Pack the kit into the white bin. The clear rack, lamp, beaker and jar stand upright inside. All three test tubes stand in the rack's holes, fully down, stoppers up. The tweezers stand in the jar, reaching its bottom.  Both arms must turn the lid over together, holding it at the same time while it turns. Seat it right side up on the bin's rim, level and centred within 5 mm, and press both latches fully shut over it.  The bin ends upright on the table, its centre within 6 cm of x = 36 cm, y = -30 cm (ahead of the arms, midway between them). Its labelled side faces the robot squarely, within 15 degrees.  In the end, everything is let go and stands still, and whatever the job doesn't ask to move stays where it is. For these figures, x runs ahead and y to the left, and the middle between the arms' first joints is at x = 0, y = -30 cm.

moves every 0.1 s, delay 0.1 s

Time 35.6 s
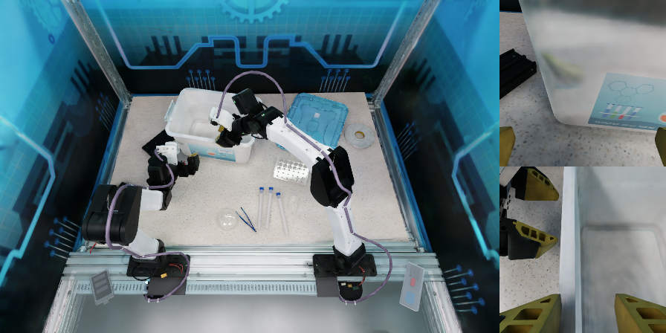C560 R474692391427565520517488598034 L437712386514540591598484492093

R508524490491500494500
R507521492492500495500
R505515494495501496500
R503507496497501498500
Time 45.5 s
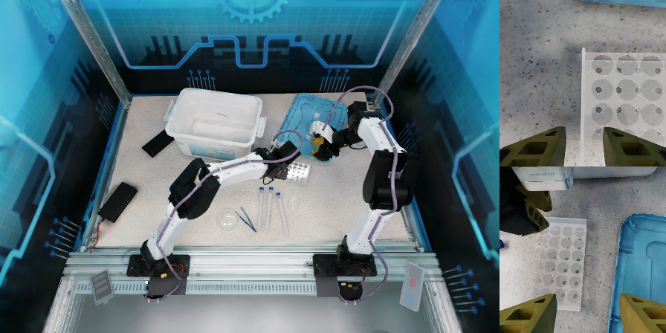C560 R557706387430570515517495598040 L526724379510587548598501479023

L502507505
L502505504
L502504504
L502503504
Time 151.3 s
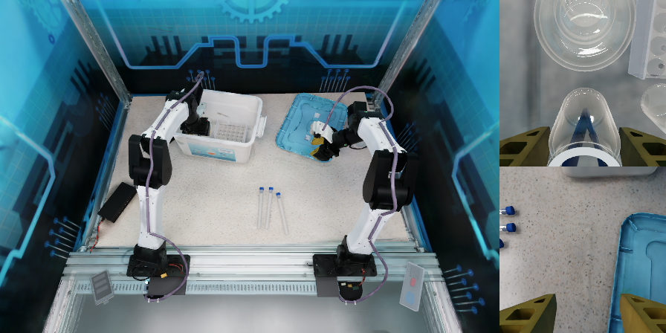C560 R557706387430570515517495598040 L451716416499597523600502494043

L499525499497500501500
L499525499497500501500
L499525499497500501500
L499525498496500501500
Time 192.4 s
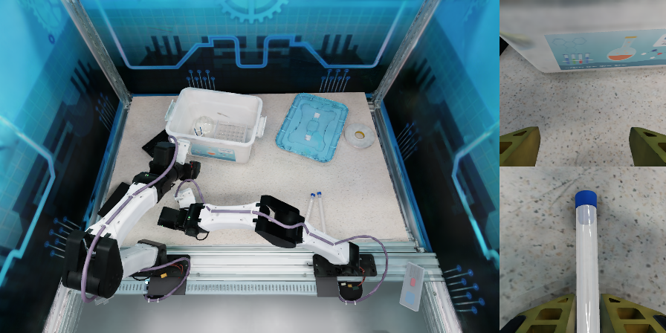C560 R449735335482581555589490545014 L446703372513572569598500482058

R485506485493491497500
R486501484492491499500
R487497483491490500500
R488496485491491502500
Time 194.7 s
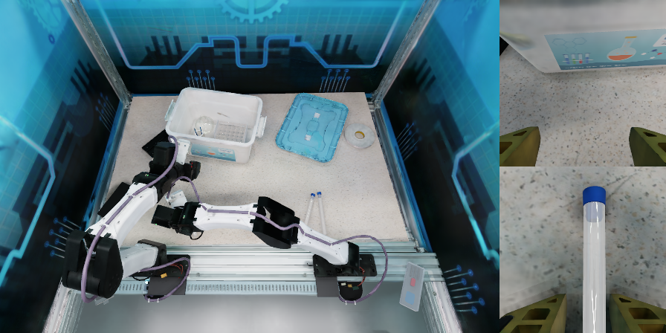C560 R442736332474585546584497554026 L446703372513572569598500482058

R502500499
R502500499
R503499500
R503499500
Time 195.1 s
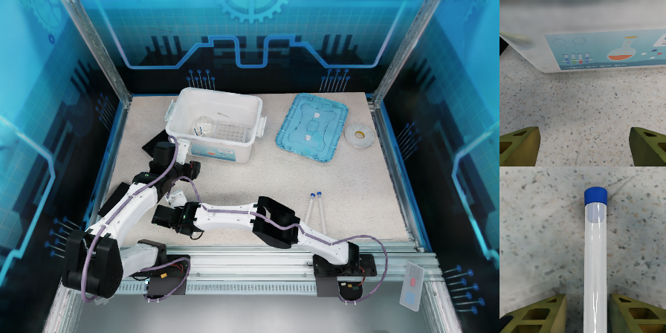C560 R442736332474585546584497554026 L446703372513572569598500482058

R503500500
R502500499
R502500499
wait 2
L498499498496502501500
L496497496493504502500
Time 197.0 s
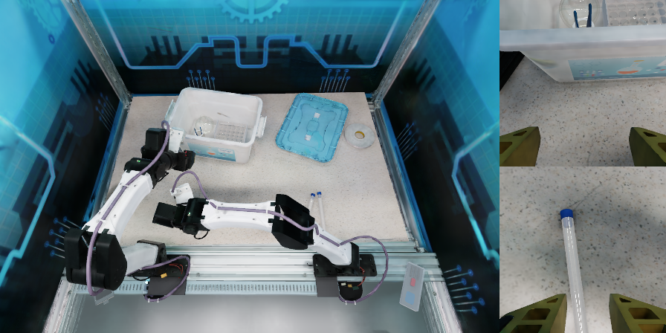C560 R451716330477581554589495545028 L443694376511574566599500483058

R525457506508508506505 L500510491493504501500
R525457513506507505500 L496502497488504502495
R525458521503506504500 L491492504484503503495
R523463523502505503500 L490487508483503503494
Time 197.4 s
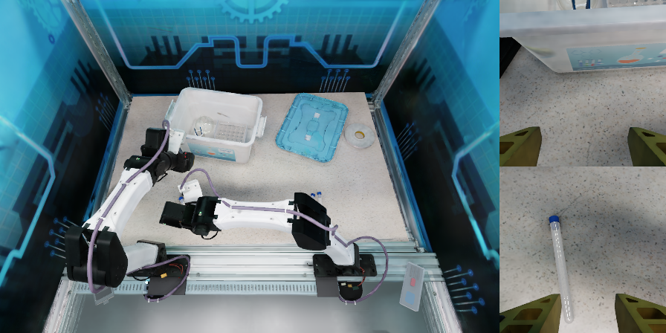C560 R459706329477579556591497541034 L442695376511579560598501482055

R527463534501507502500 L485479516481502504494
R530462538500508502500 L481478520476501504494
R528464537500508502500 L480481526479500504494
R523463535501507503500 L483488522482500502494
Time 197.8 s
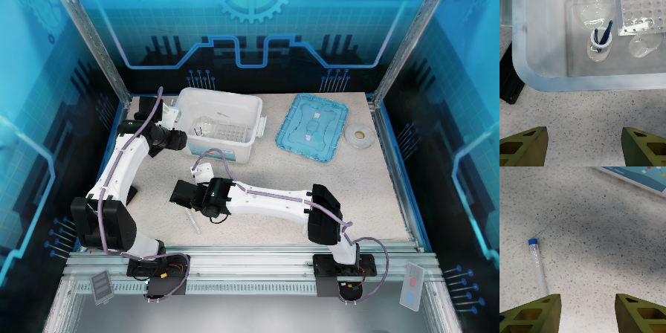C560 R468697339481580557594498533034 L437684389507586551599502483046

R518461532503506504500 L486496513483500502494
R509465523503504505500 L490502506485500501494
R511466525504505505500 L492505505489500500494
R514466530504506505500 L493508503490500500500
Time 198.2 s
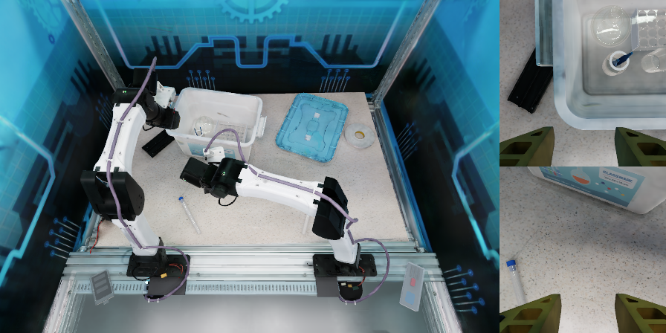C560 R476692348486581557597498526034 L433678399504590543599503485037

R519465536504507505500 L493506508492500500500
R513467529504506505500 L495507506493500500500
R514469528504505504500 L495509504493500500500
R516471529503505504500 L495510503491501501500
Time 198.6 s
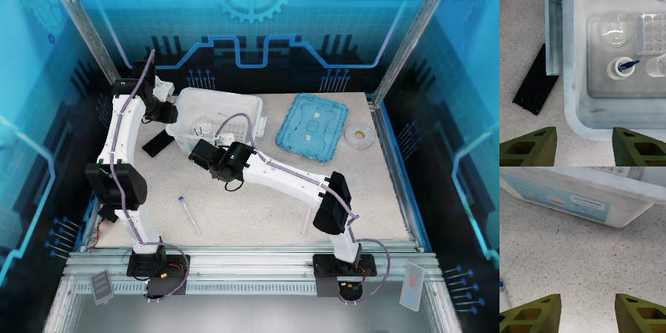C560 R482687358491582557598499518034 L431677403503591541599503486035

R520474534502506503500 L494510506491500501500
R525477540502509502500 L494513508492500501500
R526480540502509501500 L493516506493500501500
R524488538501509499500 L493516507494500501500
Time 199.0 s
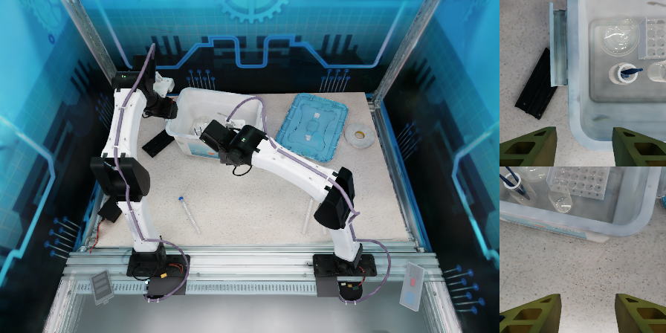C560 R490682367494582557600501509034 L430677407503592539599502486035

R514496527500506498500 L494514504495500501500
R512502529499507497500 L495515507497500501500
R513506532498508496500 L495517510499500501500
R510506530499507497500 L495517511
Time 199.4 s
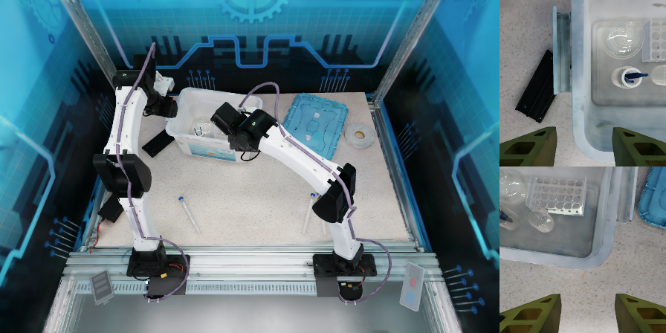C560 R497679376500583556600500501034 L430678410503592538599502487035

R510505528500507498500 L495523508498500501500
R506505523501506498500 L496530503495500501500
R502505522501505499500 L496530498493500501500
R502507523501505499500 L496524494493500501500
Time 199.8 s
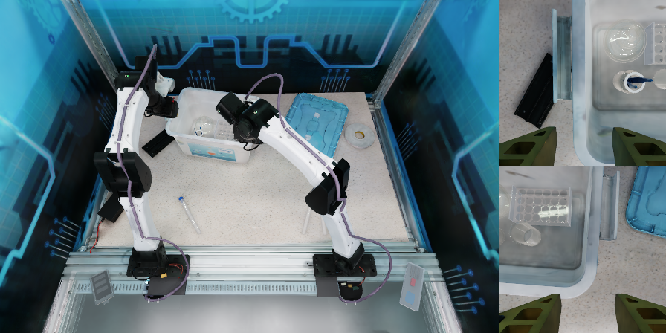C560 R501680383505584554600498494034 L430681411503592538599502487035

R502510524501506499500 L496517496495500501500
R500511524502505500500 L496516497495500501500
R496512524504505502500 L496514498496500501500
R493512522505504503500 L496513498496500501500
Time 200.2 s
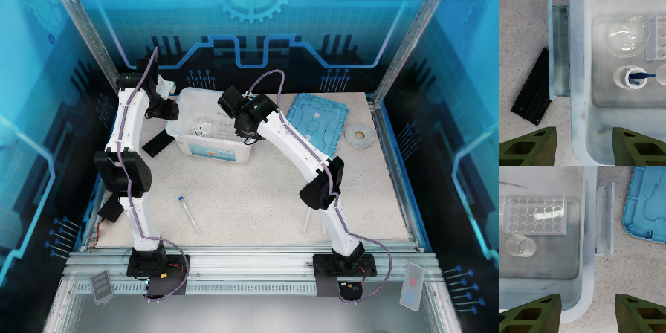C560 R503682388508584553599497490034 L430683410503593536599502487035

R491510521505503503500 L496513498496500501500
R492512517504503502500 L496513498496500501500
R494512514503503501500 L496513498496500500500
R496515511502503500500 L497512498497500500500
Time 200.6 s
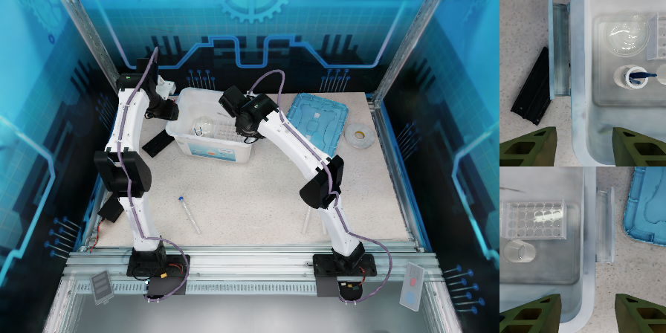C560 R503683390507584554599498489034 L429684410503593536599502487035

R497516510501503499500 L498509499
R498515509502503499500 L500504500
R498511510502503500500 L500500502
R498509510503503500500 L500498502
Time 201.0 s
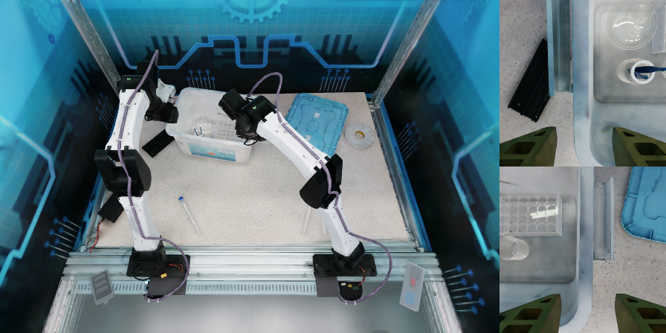C560 R504687389510585551599495489034 L428687409503594533599502487035

R496502511504502502500 L501498502
R496501511504502502500
R496500511505502502500
R496499512505502502500
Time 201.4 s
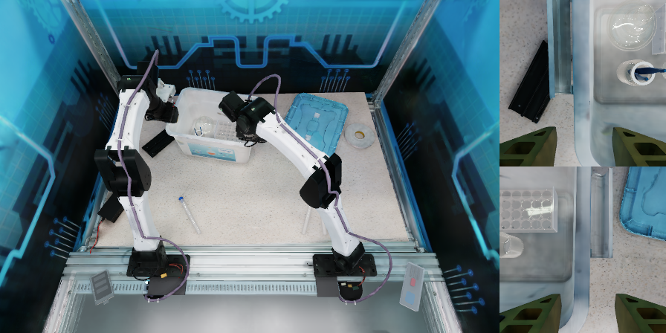C560 R504689389511586550599494489034 L428687410503594533599502487035

R496498511505502502500
R496497510505502502500
R498497508504502501500
R499498506503502500500
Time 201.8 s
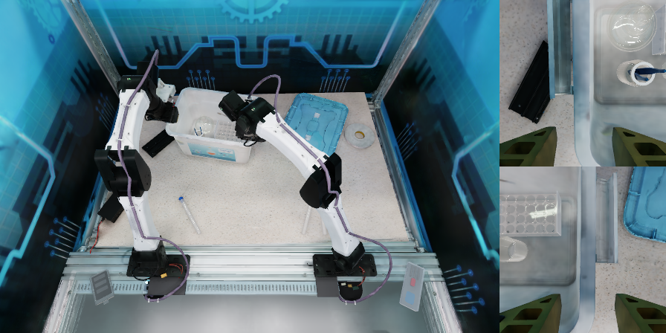C560 R503689390509585552599496488034 L428687410503594533599502487035

R500499505
R501499504
R500501503
R501503501
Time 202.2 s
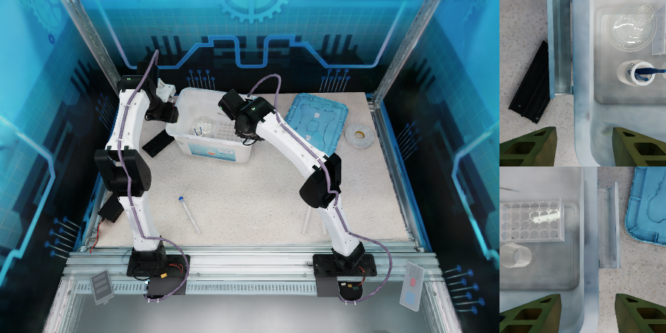C560 R503688391509584554599498487034 L428687410503594533599502487035

R501503500
hold
hold
hold
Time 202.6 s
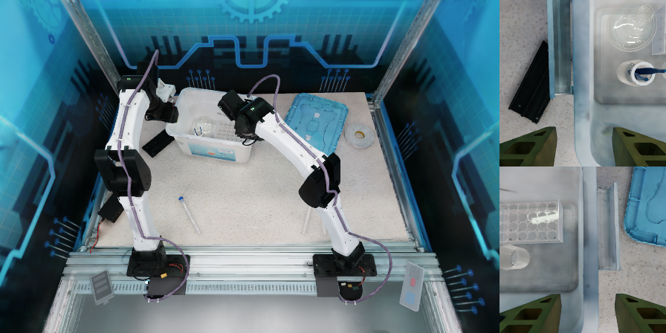C560 R503689392510584554599497486034 L428687410503594533599502487035

R495502504502500503500 L499501507503500500500
R490505510505500505500 L498504513506500500500
R491511509504500504500 L498510512506500500500
R495515505502500503500 L498517505
R498508502502500502500 L498512501
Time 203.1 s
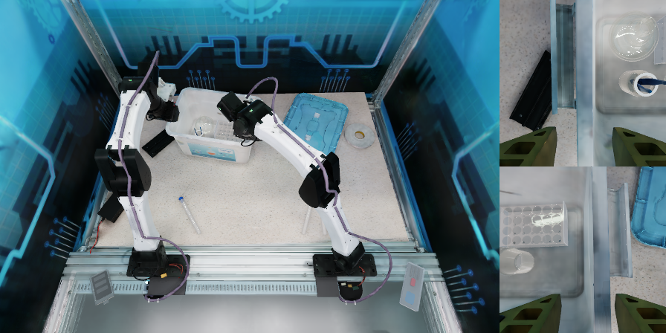C560 R501692394509583555599498486034 L428689413503593536599502487035

R500505500 L498504499501500500495
R501501498501500502500 L499498498502500500495
R502499496 L498501495
R501493497501499503500 L499501494
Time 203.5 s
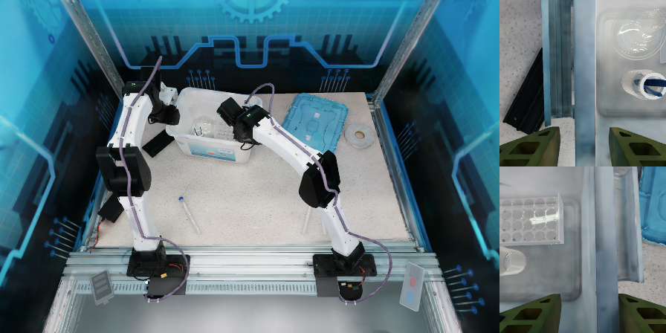C560 R501698394511583554599497486034 L428694413503593536599502487031

R503494495501499502492 L499500492500500500500
R504492494500499502492 L499497493500500500500
R504492494500499502495 L498495493
R503490494500499502494 L499496491500500500490
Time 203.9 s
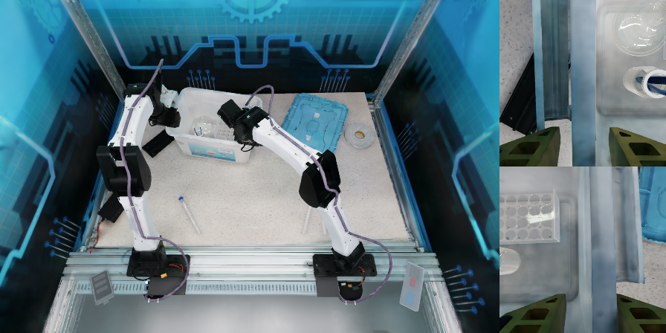C560 R502700394512584553599495486027 L428696412503594534599502487031

R504491493500499502494 L499498490499500500490
R503491493500499502490 L499497490499500500488
R502490493500499502493 L499494492500500500493
R501490492500498502495 L499493492
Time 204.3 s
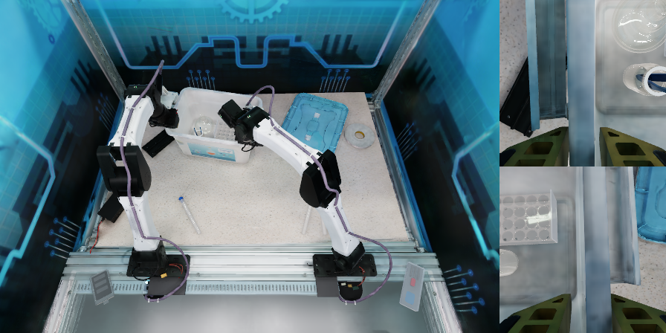C560 R502700394513584553599496484019 L429697412503594533599502487016

R501490492500497501500 L497493493
R500491492500497501500 L497494493
R500490492500496500500 L498494493
R501491492499496500483 L498494494500500501485
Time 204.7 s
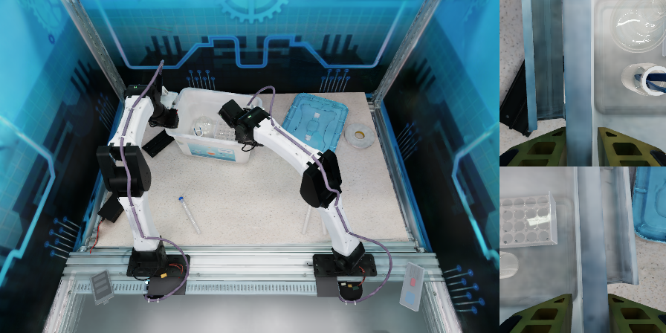C560 R503700394512584554598496483018 L429697411503594533599501487015

R501491494499497500490 L498494496501500501485
R500492495499496500485 L498494498501501501486
R499492496500496499485 L498494500502501502486
R499492497500497499485 L499494501502502502487
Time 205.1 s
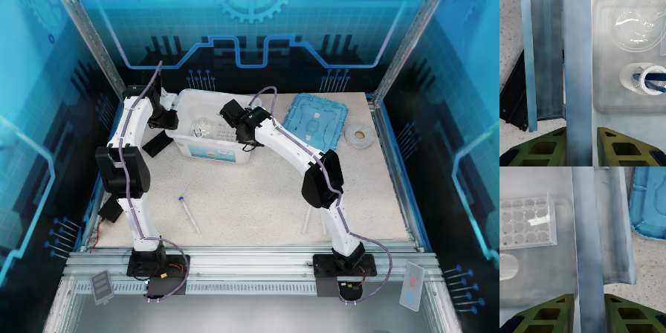C560 R503700393512584553598498482016 L429697410504595531599500488014

R499493498501497499490 L499495502502502502490
R499493499501497499490 L499495503502502502490
R499494499501497499490 L499496504503502502490
R499494500502498499490 L499496505503502502490
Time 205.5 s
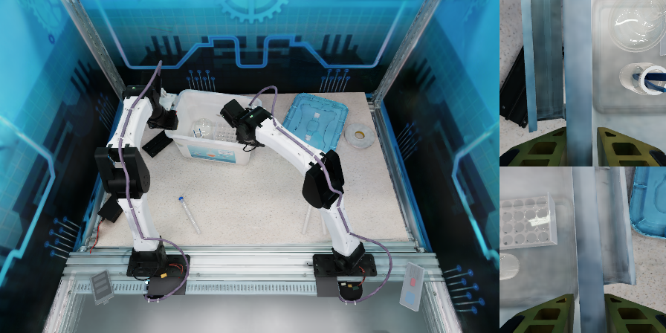C560 R503699393511585552599498483016 L429697409504595531599499488014

R499494501 L499496505503502502490
R499495501 L499497505503502502490
R499495501 L498498505503502502490
R500496501 L498498505502502502490
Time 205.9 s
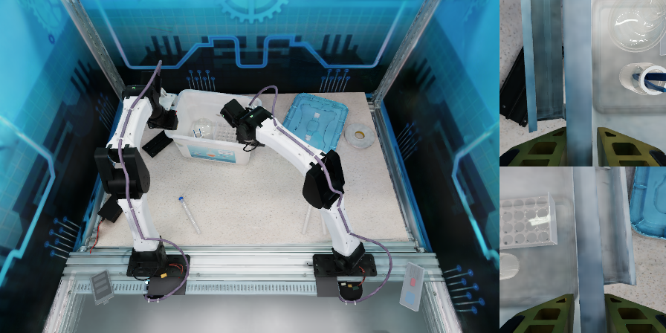C560 R503699392511585552599498484016 L429696409504595531599499488014

R500497500 L498499505502501502490
R500498500 L498499505
L498499505
L498499505
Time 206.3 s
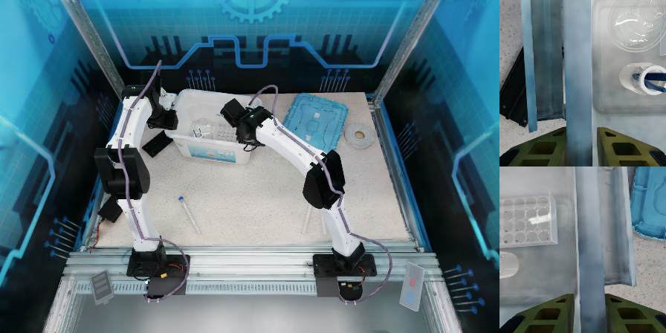C560 R503698392510584552599497485015 L429696409504595531599499488014

L498499505
L498499505
R500498501 L498499505
R500498502 L498499504
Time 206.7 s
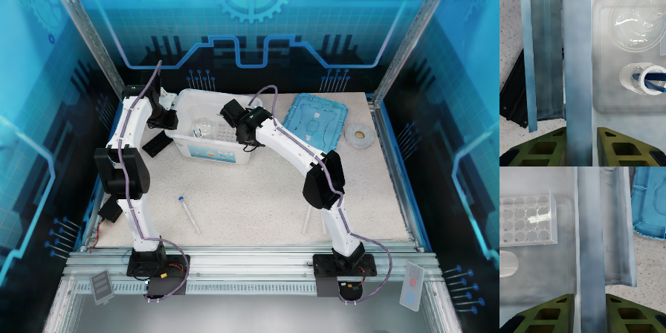C560 R503698392511584553599497485015 L429696409505595531599500487014

R500498502 L498500504
R500498502 L498500504
R500498502 L498500503
L498500503
L498501502
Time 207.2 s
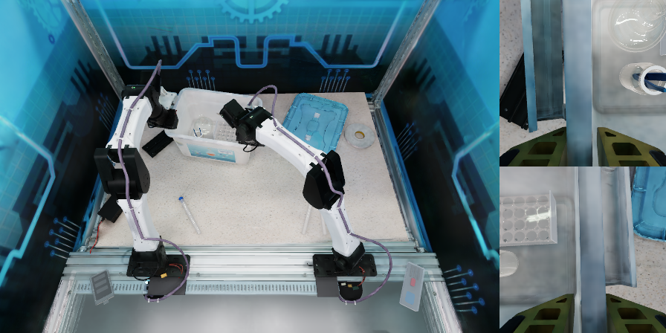C560 R503698392511584553599497485015 L429695409504594532599500487014

L498502502
L498502501
L498503501
L498503501
L498503501
R502498500500500499490 L498500499
R503496499 L499497497499500500490
R502493499 L499494497500499500490
R502491499 L499492497
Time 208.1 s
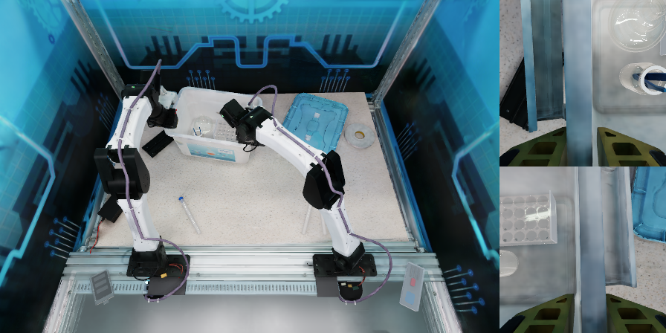C560 R503698393511583554599497485015 L429694410504594533599500487014

R500489498501499500490 L499491496500498500490
R498489499502498502490 L500491495501496500490
R499491496502497503490 L502493491501495500490
R501490493503496503490 L504493486502493500490
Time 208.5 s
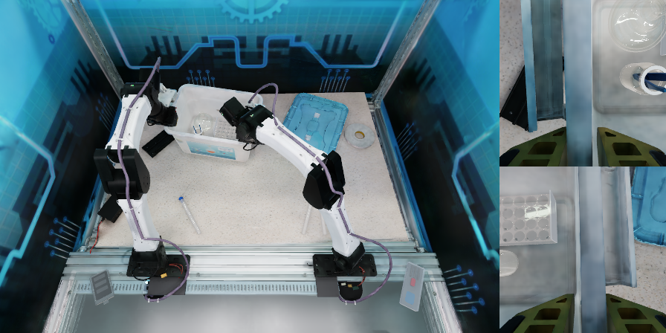C560 R503696393511583555599497485015 L429692410504594535599501486014

R506490487503495503490 L506493478502491500490
R507492483502494503490 L508496472501490499490
R508495481501494503490 L508499470501489499490
R508498481501494502490 L508502469500489499490
